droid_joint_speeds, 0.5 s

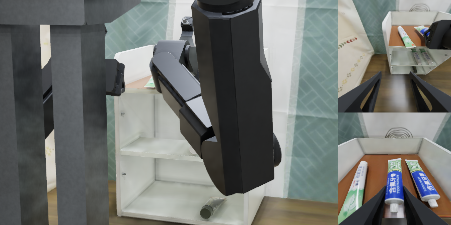R joints -26 0 43 -98 7 -43 58, 515 -20 354, 93 1 -36, 1 -100 -1, 35. L joints -9 3 -23 132 -19 14 -60, 347 119 343, 91 1 -42, 1 -100 0, 61. Camera -768 -379 532, 93 30 -20, 31 -95 0

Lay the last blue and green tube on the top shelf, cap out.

[-0.01, 0.01, 0.04, 0.03, -0.03, -0.05, -0.03, 1.00, 0.00, 0.00, 0.00, 0.00, 0.00, 0.00, 0.00, 0.38]
